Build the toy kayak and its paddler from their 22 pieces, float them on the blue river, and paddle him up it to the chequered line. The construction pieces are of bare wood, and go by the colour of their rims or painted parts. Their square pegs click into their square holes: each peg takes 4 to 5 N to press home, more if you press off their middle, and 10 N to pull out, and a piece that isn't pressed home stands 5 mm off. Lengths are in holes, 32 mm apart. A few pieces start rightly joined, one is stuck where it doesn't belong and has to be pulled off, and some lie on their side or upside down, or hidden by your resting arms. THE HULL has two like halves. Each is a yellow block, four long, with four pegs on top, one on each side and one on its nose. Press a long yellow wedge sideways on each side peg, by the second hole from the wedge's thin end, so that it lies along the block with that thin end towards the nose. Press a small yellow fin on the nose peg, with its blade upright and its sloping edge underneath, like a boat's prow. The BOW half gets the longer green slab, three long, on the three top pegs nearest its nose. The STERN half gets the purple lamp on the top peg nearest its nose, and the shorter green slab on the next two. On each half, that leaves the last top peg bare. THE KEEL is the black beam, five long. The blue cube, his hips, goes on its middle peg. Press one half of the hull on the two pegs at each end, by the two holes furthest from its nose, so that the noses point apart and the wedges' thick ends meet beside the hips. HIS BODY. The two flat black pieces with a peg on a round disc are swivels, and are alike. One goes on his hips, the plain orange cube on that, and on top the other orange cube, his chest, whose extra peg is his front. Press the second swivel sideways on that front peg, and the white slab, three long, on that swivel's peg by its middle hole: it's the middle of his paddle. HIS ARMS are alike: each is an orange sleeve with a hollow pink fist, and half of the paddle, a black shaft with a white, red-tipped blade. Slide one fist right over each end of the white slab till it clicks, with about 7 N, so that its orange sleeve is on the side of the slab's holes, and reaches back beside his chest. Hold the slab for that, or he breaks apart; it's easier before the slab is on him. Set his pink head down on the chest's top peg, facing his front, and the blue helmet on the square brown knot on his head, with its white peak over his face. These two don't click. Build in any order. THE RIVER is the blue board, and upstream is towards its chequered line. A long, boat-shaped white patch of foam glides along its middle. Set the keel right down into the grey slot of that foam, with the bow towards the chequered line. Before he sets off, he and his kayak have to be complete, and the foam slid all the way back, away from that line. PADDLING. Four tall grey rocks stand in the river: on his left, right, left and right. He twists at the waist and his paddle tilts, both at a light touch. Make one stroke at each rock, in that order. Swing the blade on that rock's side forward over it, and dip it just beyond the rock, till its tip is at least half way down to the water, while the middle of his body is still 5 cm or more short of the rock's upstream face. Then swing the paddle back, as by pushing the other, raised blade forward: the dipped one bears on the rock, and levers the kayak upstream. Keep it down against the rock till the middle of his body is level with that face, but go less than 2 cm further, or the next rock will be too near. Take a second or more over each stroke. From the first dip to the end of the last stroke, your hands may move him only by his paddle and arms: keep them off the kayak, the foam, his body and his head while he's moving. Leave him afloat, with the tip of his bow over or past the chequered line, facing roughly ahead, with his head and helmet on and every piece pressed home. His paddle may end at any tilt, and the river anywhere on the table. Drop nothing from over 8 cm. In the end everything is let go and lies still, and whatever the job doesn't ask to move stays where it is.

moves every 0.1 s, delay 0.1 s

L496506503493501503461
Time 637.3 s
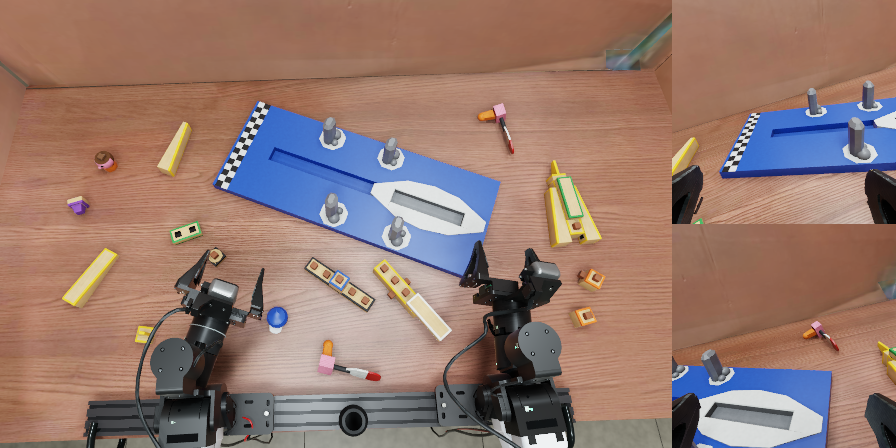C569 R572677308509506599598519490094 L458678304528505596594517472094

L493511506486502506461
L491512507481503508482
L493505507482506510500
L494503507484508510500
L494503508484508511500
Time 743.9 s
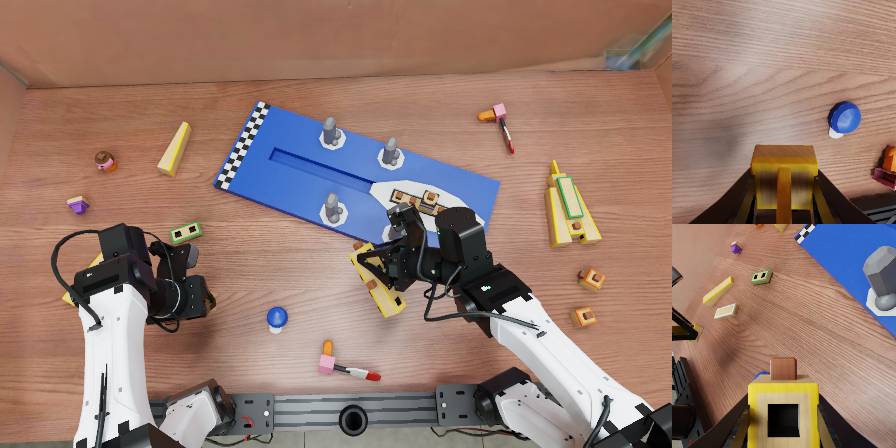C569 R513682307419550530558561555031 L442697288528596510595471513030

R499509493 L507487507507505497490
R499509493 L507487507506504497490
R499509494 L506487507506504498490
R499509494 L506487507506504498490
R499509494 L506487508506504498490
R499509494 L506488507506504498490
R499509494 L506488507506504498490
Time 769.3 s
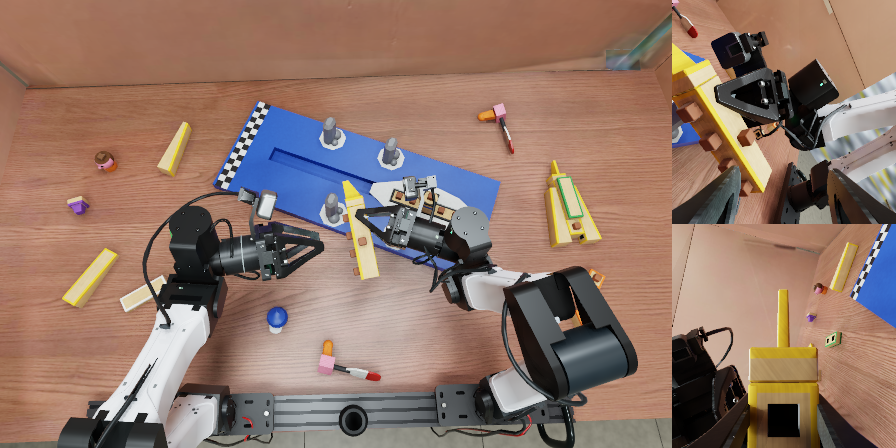C569 R509677328407504537511598519032 L495665307597507521516413453051

R486476545479510510490 L496500508474484490500
R487480542482510508490 L496499509480485491500
R492485531488508506490 L497496508488488494500
R496489520494506504490 L497498508487487493500
R498494512497504503490 L497498507487485491500
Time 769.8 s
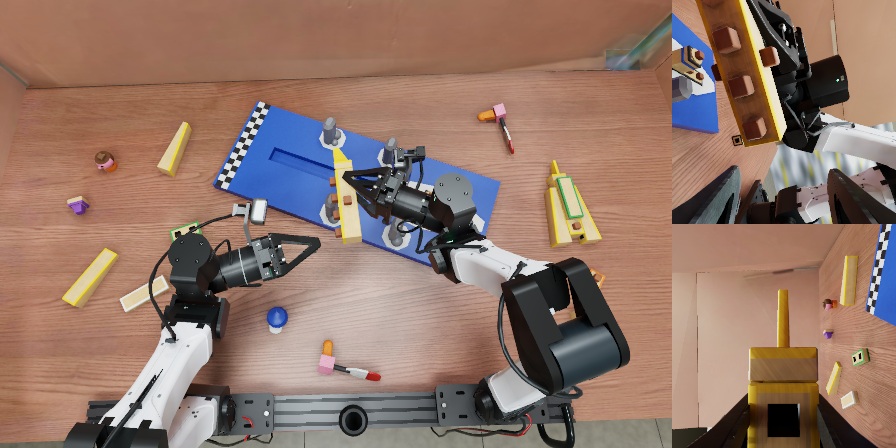C569 R505671339410505543504600497032 L494667307594504534511402481051

R500493504499503502490 L497501507484482489500
R502490498501503502490 L496503509482481488500
R502489498502503501490 L495500511487484491500
R502490498502503501490 L495496511493488495500
R501490500502503501490 L495493510499492497500
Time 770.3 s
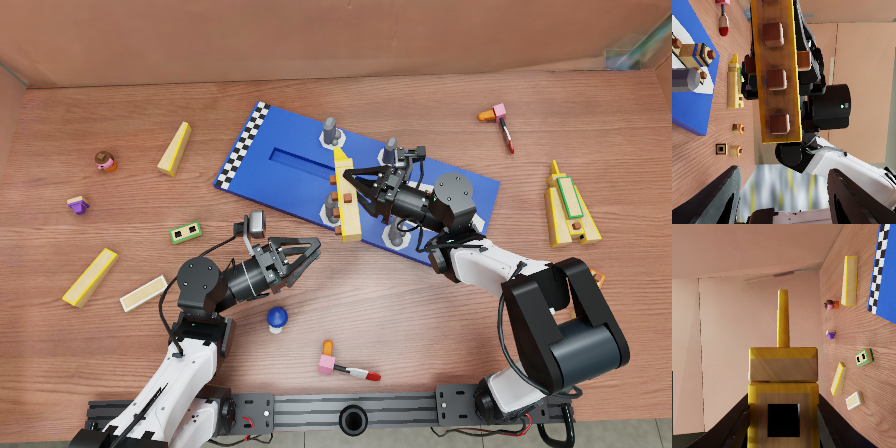C569 R505670339410504544503600496032 L494670307589503546503400500051

R501493500502503501490 L500493509500493498500
R501493500502503501490 L504494510500494498500
R501493500501503501490 L506495512500494498500
R501494500501503501490 L505495513500493498500
R501493500501503501490 L505493514501493498500
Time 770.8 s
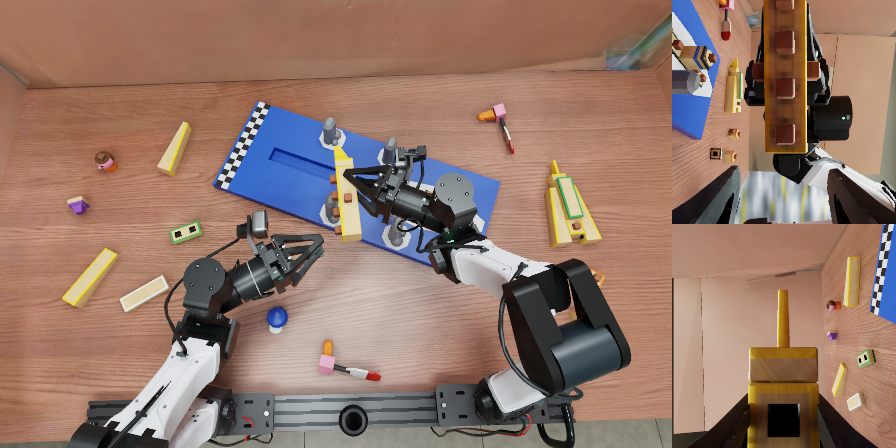C569 R505670339410504544503600496032 L496671308588504548502400504051

R501494500501503501490 L505491514501493498500
R501493500501503501490 L505491515501493498500
R501493500 L502489514503494498500
R501493500 L500486513504494498500
R501493500 L499485511504495498500
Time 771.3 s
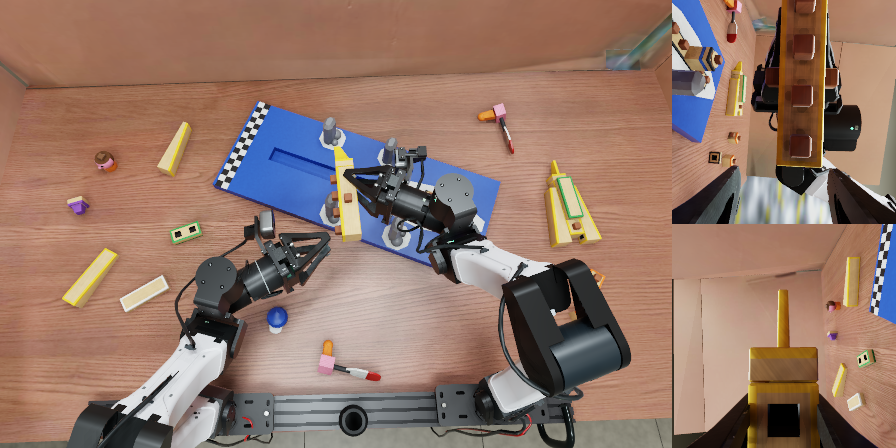C569 R506670339410504544503600496032 L498673310586505550501400508051

R501493500 L499485510505496498500
R501493500 L499485509505496499500
R501495500 L499486509504496499500
L499486509504496499500
L500484509505497499500
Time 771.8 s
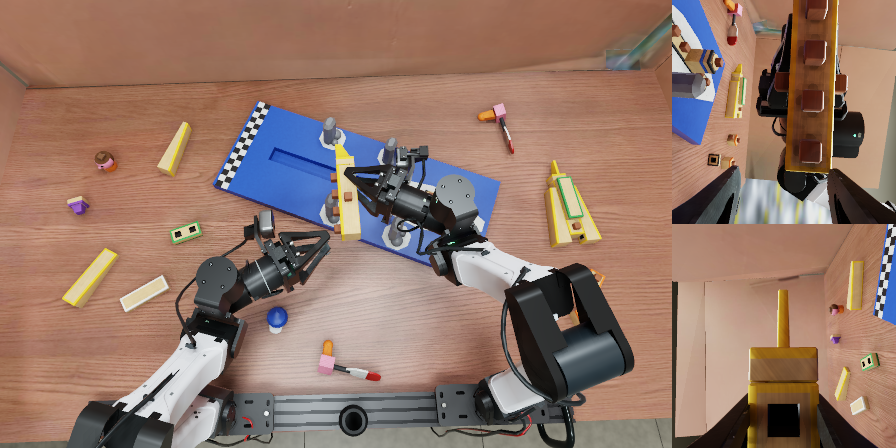C569 R506669339411503546502600497032 L498673310586505551501400508051

L500484508505497499500
L500484508505497499500
L500485508505497499500
L500484508505497499500
L500484508505497499500
L500484508506497499500
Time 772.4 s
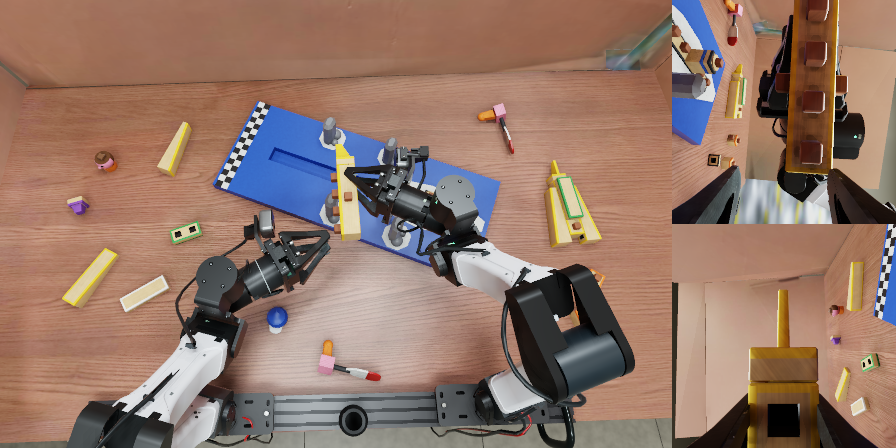C569 R506669339411503546502600497032 L498673310586505551501400508051

L499484508506497499500
L500484508506497499500
L500484508506497499500
L500484508506497499500
L500484508506497499500
L499484508506497499500
L499487507505497499500
L499491504503498499500
L499493503502498499500
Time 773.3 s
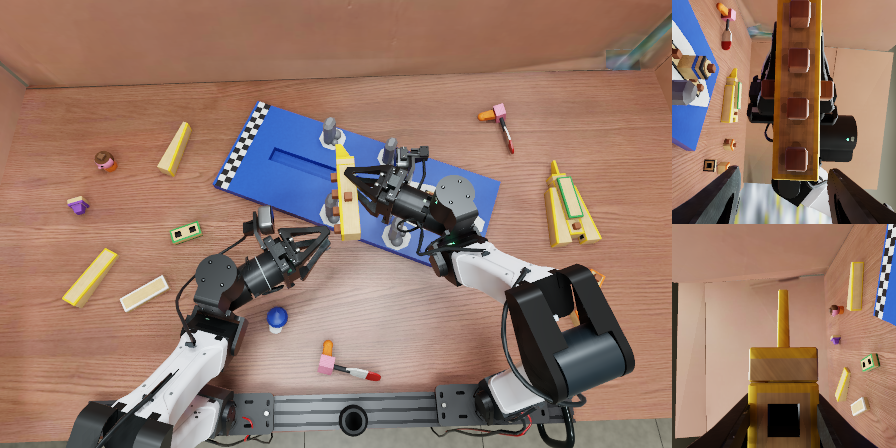C569 R506669339411503546502600497032 L498671312585503552500400505051

L500494503
L500494503
L500494502
L499495503
L499495502
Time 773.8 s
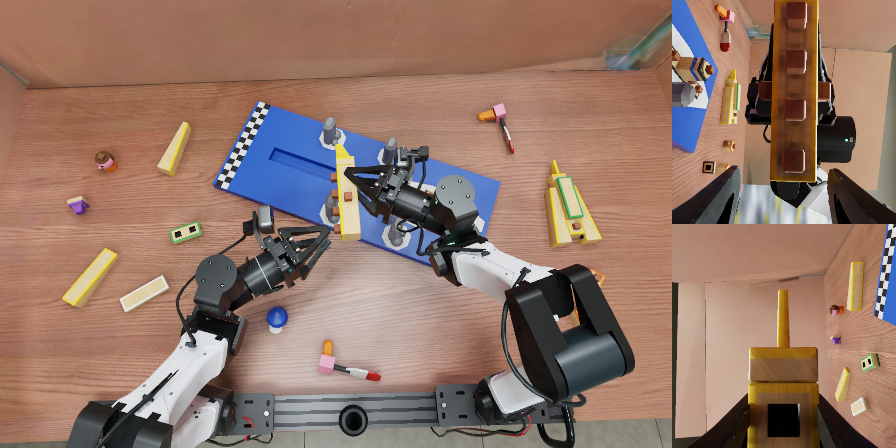C569 R506669339411503546502600497032 L498670312585503553500400505051

L499495502
L499495502
L499495502
L499495502
L499495502
L500495502
L500495501
L500497500
L500498500
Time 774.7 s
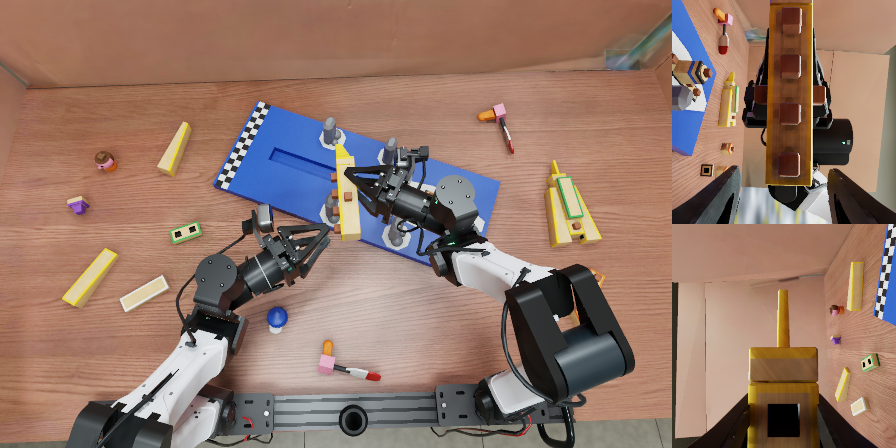C569 R506669339411503546502600497032 L498669312584502554499400504051

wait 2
L505498503
L511498506
L515499508500499501500
L515504510499498501500
L513505511499497501500
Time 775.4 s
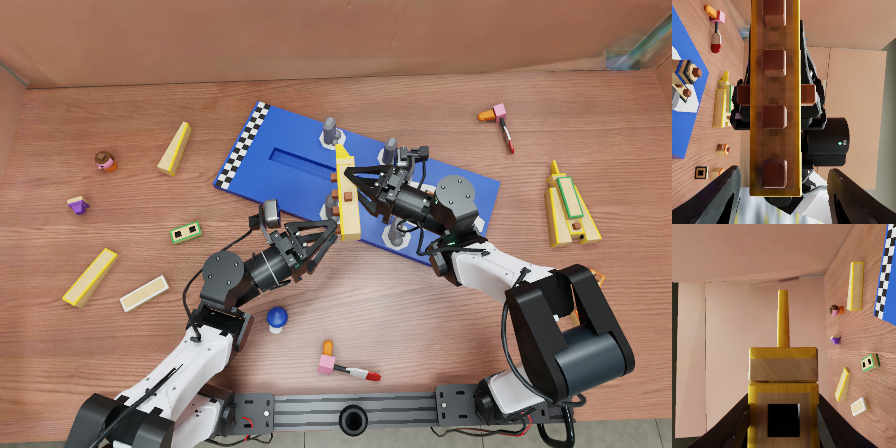C569 R506669339411503546502600497032 L503667314585500553499400502051

L510506511498497501500
L508504509498497501500
L505503506
L505505506
L506506506
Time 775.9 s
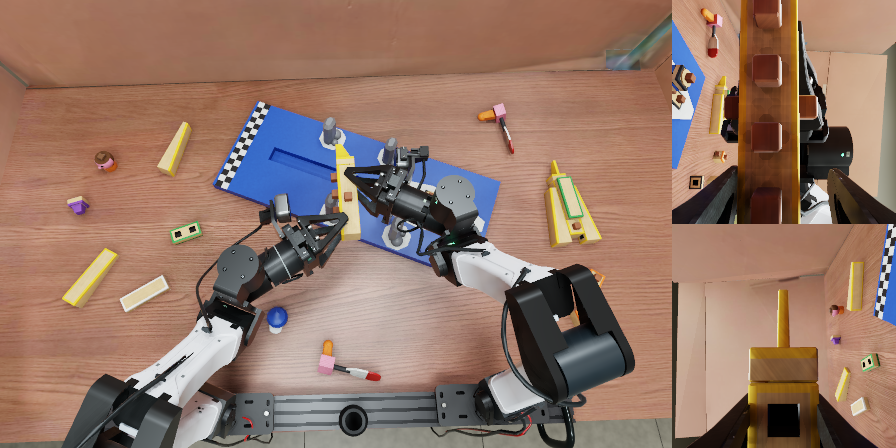C569 R506669339411503546502600497032 L506667316584500555499400502051

L508506506
L508505506499499501500
L506505505
L503506503
L501505502
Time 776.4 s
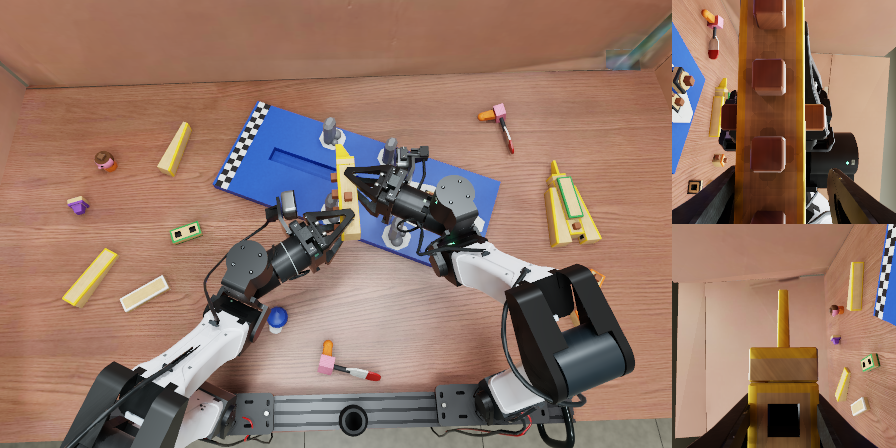C569 R506669339411503546502600497032 L508667318583501555499400503051

L501505501
L501505501
L501505501
L501505501
L501505501
L501505501
L501503500
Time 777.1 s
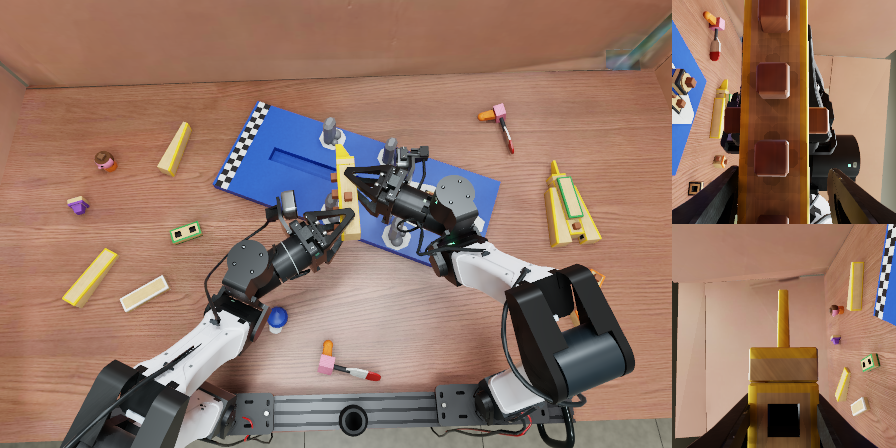C569 R506669339411503546502600497032 L508668318583502556500400504051

hold
hold
hold
L500501500500500500466
L500501500500500500466
L500501500500500500484
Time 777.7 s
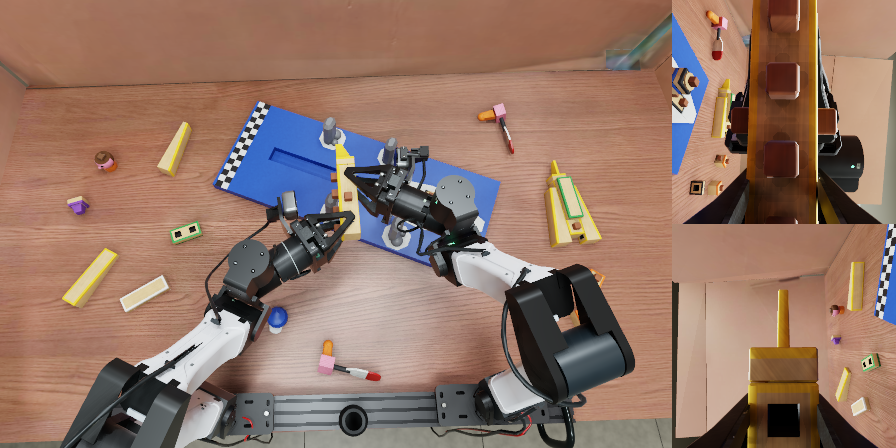C569 R506668339412503546502600497032 L508669318583502556500400504032

L500500500500500500487
L500500500500500500487
L500500500500500500487
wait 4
R500501500500499499527
R500501500500499499527
R500501500500500500517
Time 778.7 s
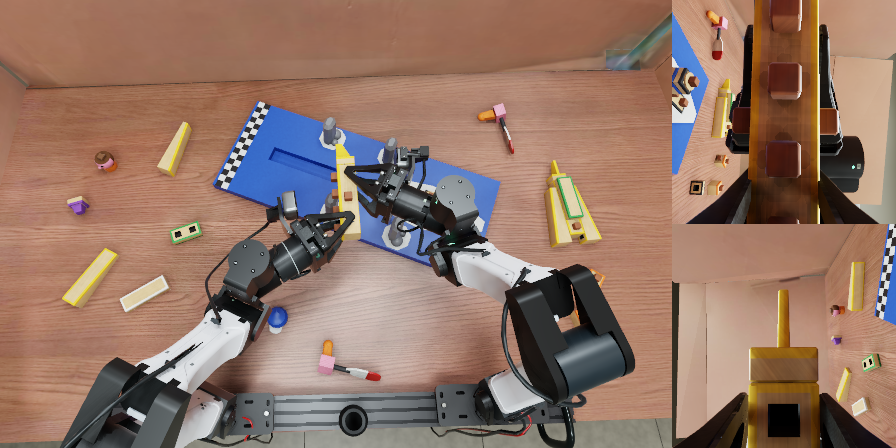C569 R506669339412503546502600497057 L508669318583502556500400504032

hold
hold
hold
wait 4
R512501492
R525500485
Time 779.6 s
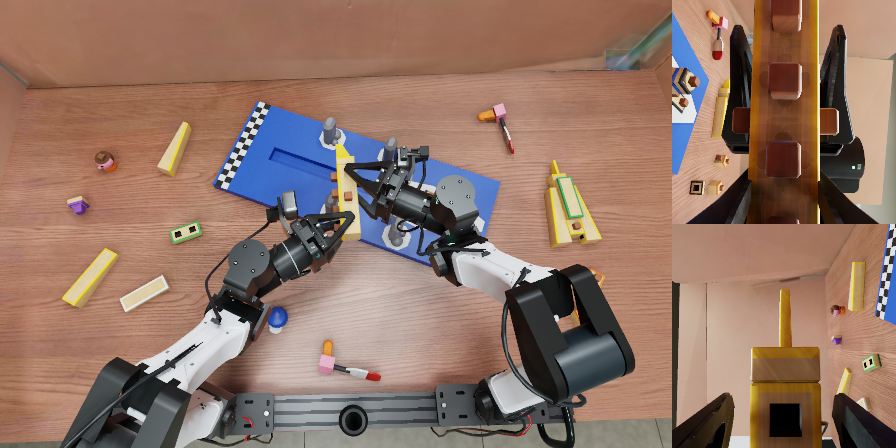C569 R506669338412503546502600497057 L508669318583502556500400504032

R523497486
R529494488
R533497486
R531499487
R518498491 L494506499505504505490
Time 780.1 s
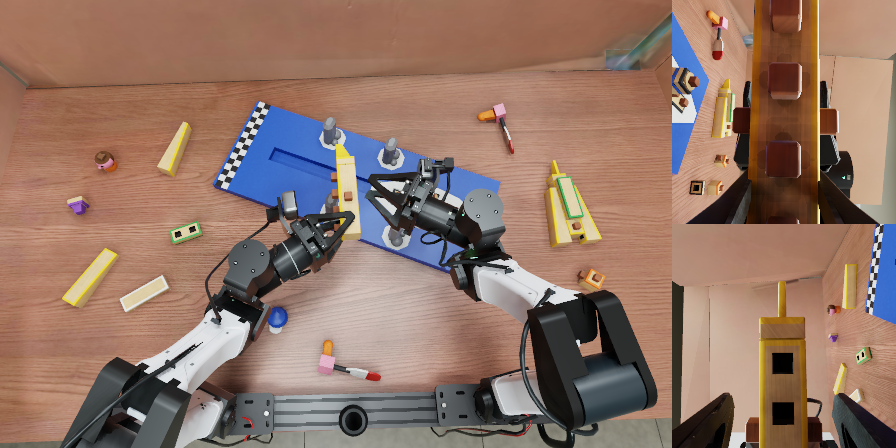C569 R519668333413503549501600497057 L508669318583502556500400504032

R506499494501497500500 L488511498509509510490
R500501497 L484517496513514514490
R498501498 L485519492515518516490
R498501499 L487516489517520516490
L487513487519522516490
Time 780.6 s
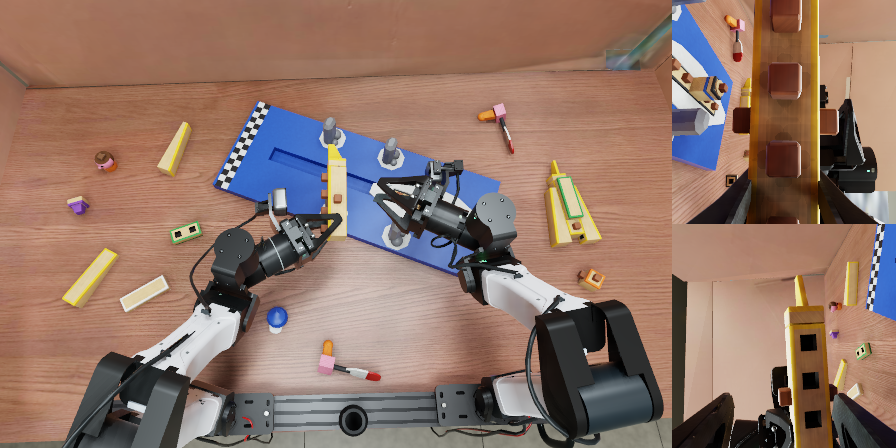C569 R519667332412502547501600498057 L501677319588513546517402495032

L486512487521523516490
L486511488523523515490
L486509488525523514490
L485507489526524513490
L484506491528524513490
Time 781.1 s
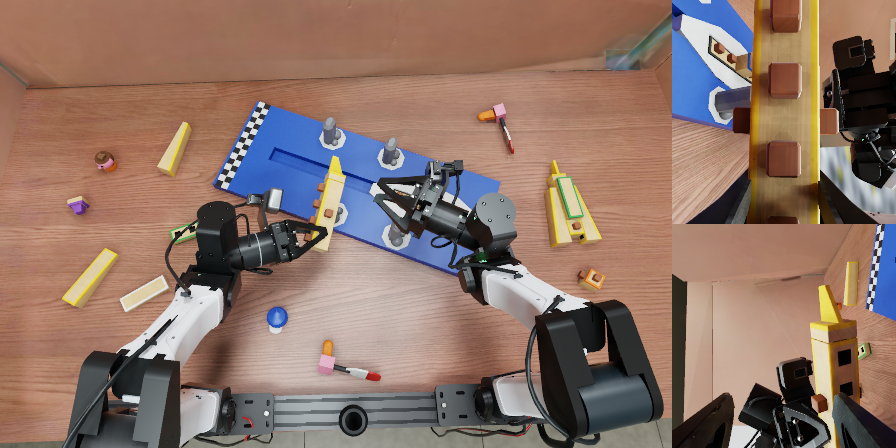C569 R519667332412502547501600498057 L494686316592530526535408481032

L484504493531524511490
L484503496534524510490
L483504498535523510490
L482505500535523510490
L482508502533522510490
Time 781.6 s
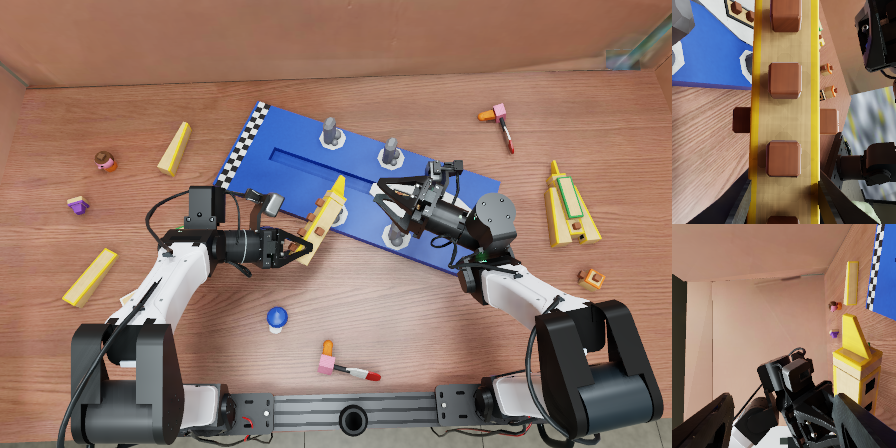C569 R519667332412502547501600498057 L487690312590542509541420457032

L481512503531521511490
L480515502529520512490
L479516501526519512490
L478517501524519513490
L478518500522518513490
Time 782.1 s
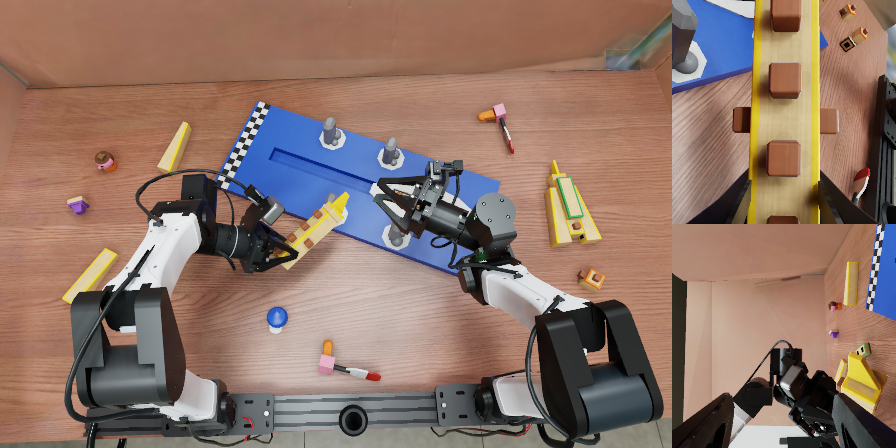C569 R519667332412502547501600498057 L480696313583556501538444427031

L478518499520518513490
L478519498518517513490
L478519498516517513490
L477519497515517514490
L477519497515517514490
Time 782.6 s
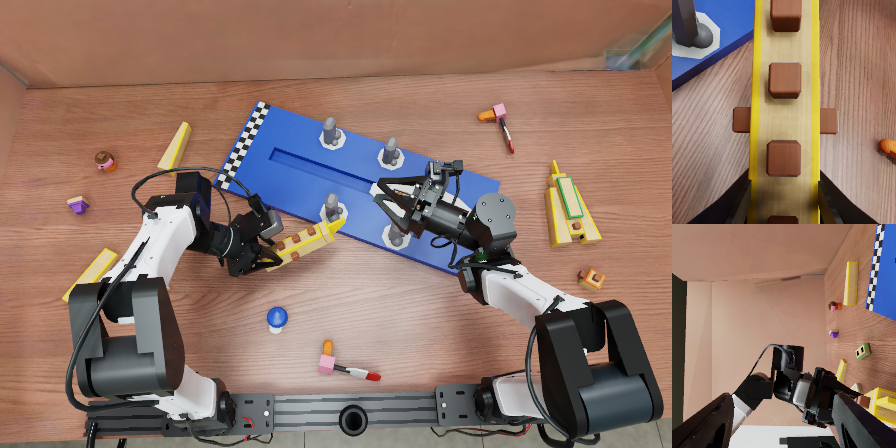C569 R519667332412502547501600498057 L471704313568573498527472408031

L477519497514516514490
L478519496514516513490
L478522494513516513490
L478525490512516514490
L484527489508511509490
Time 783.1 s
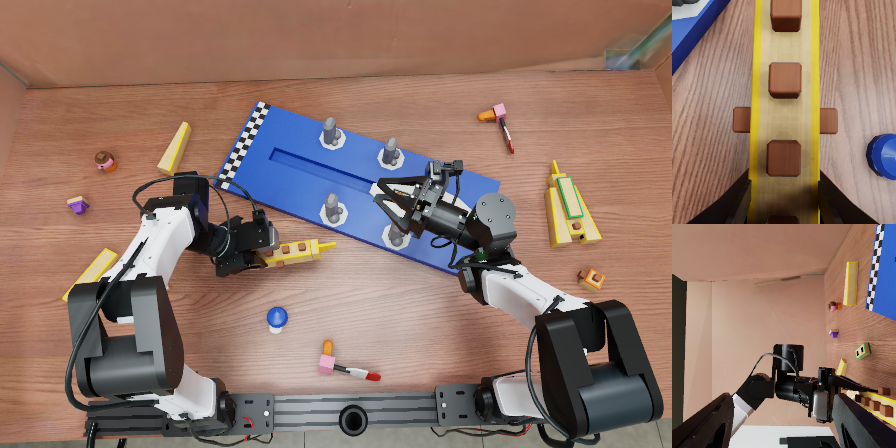C569 R519668332412502547501600498057 L464711314553585500511493401031

L490525489504507505490
L495521489500503501490
L498519489
L499516489497500498490
L497511489496499497490
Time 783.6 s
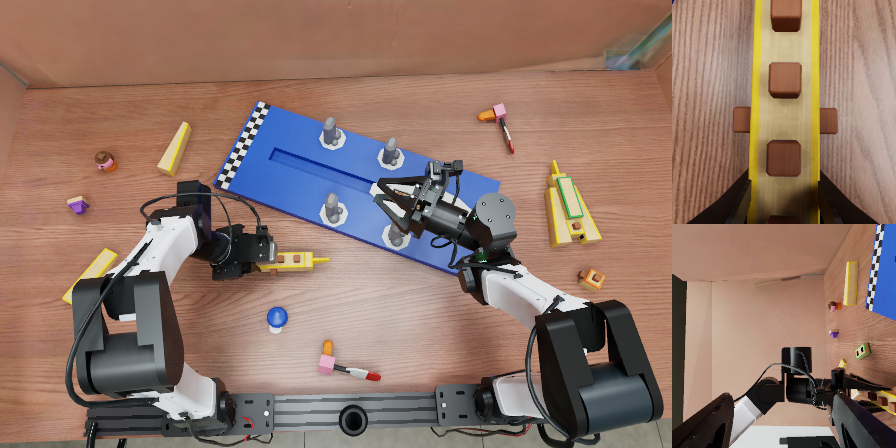C569 R519668332412502547501600498057 L461718314547588503505501400031

L495507490496497497490
L498509490496498497490
L502511489496499497490
L505513488496500497490
L506513487495501497490
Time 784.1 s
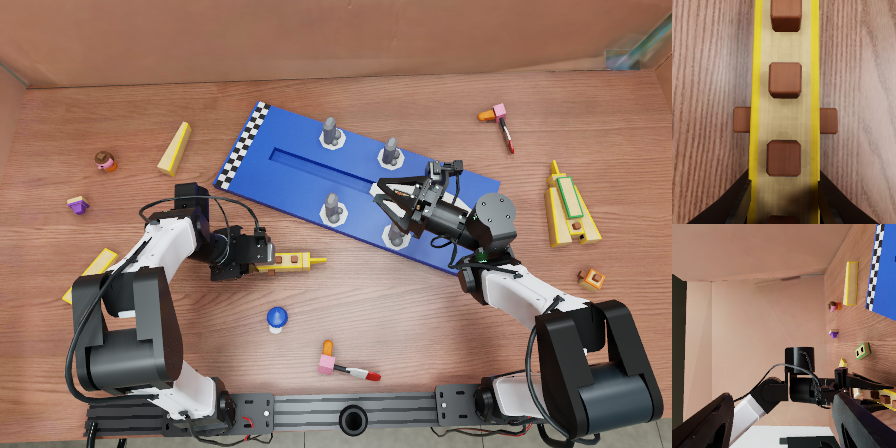C569 R519668332412502547501600498057 L459720314547588504506502400031

L506510487495501496490
L505508488496500496490
L505505489497500496490
L505505489496500496490
L505504489496500496490
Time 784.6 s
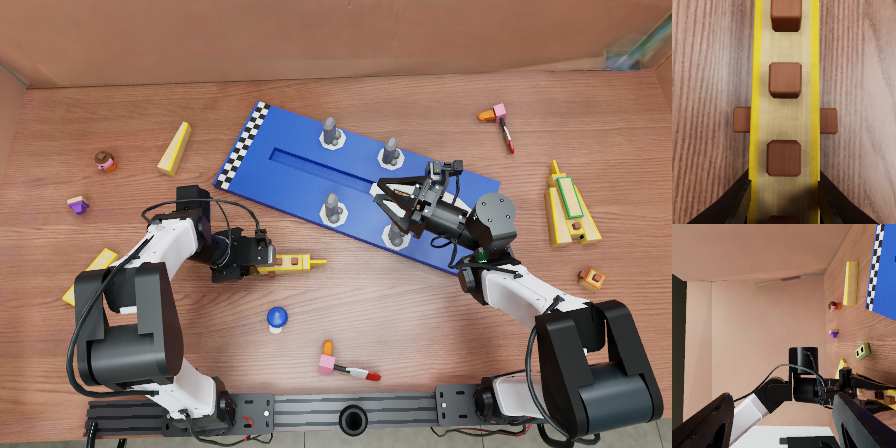C569 R519668332412502547501600498057 L459721314547588503505501400031

L505504489496500496490
L505504489496500496490
L505504489496500496490
L505504489496500496490
L504504490497500496490
L504503493498500497490
L502502496
L502501497
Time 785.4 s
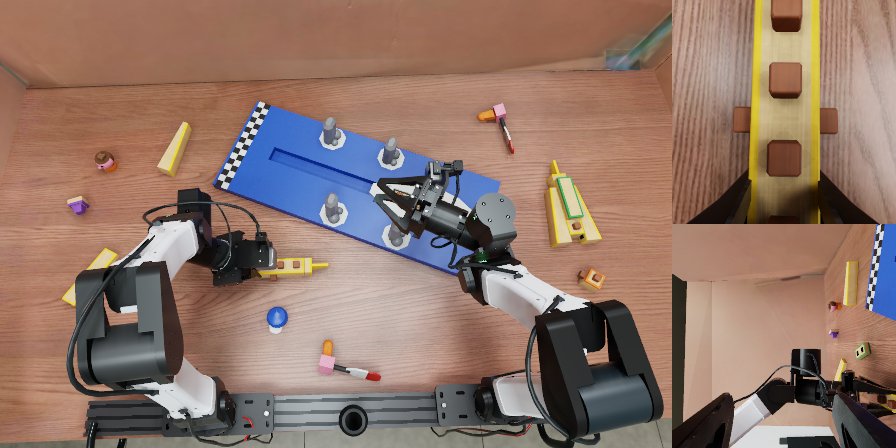C569 R519668332412502547501600498057 L460722312549587502505499400031

L501501497
L501501497
L501501497
L502501497
L501501497
L501501497
L501501498
L501501497
L501501497
L501501497
L501501498
L501501498
L501501498499500500527
L501501498499500500527
L500501499499500500517
hold
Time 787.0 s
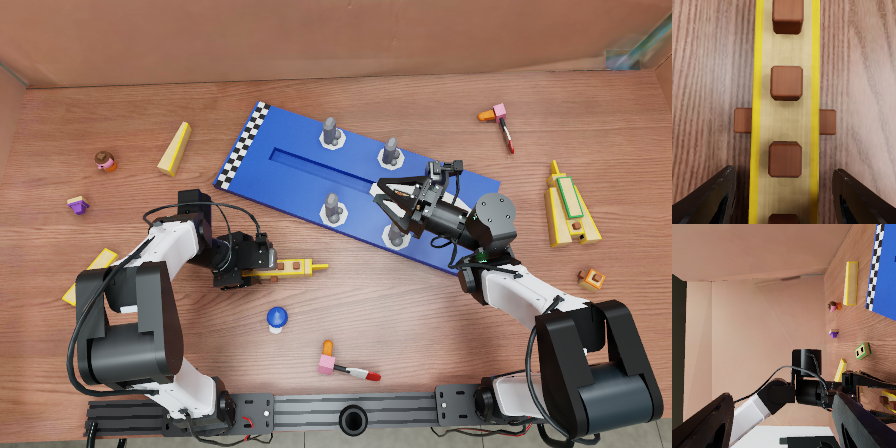C569 R519668332412502547501600498057 L460722312549587501505498400057

hold
hold
L499483505502500500500
L499467510505500500500
L499451514507500501500
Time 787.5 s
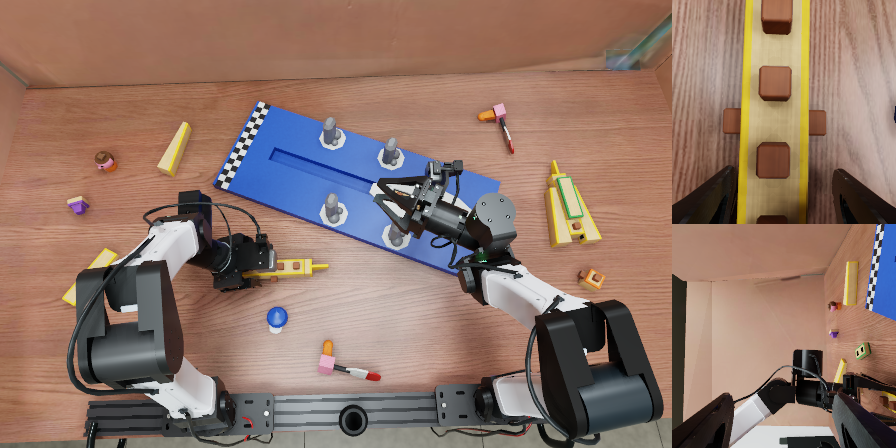C569 R519668332412502547501600498057 L461719310550587497505494400057

L498441518510500501500
L488452525509493501500
L478466533507487501500
L480480526504487500500
L477488527502484500500
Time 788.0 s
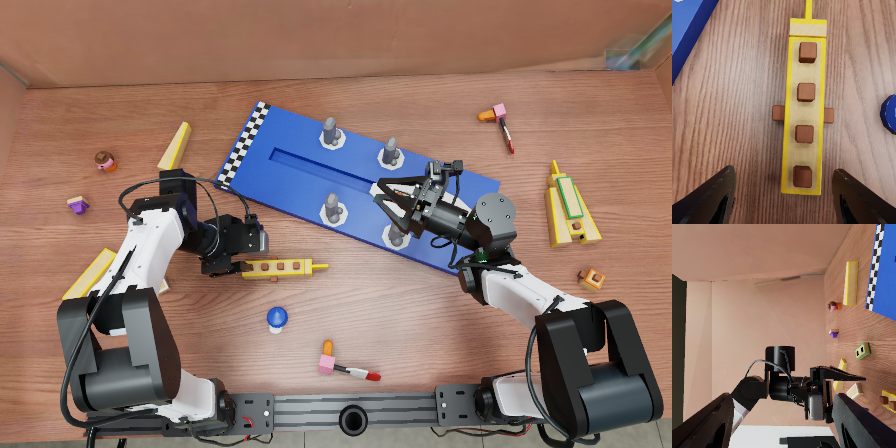C569 R519668332412502547501600498057 L456706317548587507512502401057

L474494528500481499500
L475495527500482499500
L472495531500481499500
L470494534500479499500
L473494531501481500500
